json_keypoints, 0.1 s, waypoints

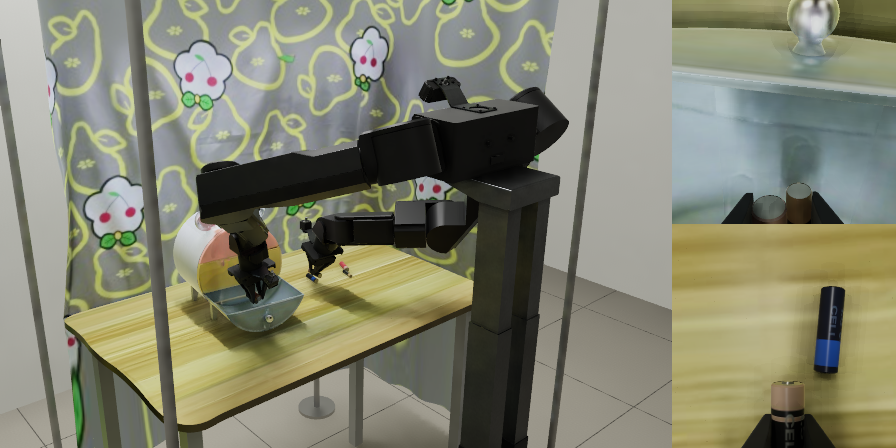R 535 -10 56, 44 -3 -90, -7 -100 0, 13. L 456 237 80, 5 -16 -99, 7 99 -15, 23. Camera -940 1160 878, 72 -61 -34, -65 -76 0
{"right": {"points": [482.1, -7.3, 163.6, 536.0, 6.4, 55.9, 533.8, -27.0, 55.8]}, "left": {"points": [449.8, 256.4, 198.5, 457.4, 258.7, 76.8, 454.6, 216.2, 83.5]}}

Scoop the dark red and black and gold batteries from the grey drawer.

{"right": {"points": [481.4, -7.3, 162.8, 535.4, 0.0, 55.4, 534.2, -20.0, 55.3]}, "left": {"points": [446.8, 253.0, 204.8, 455.1, 253.3, 83.5, 452.6, 214.8, 89.6]}}
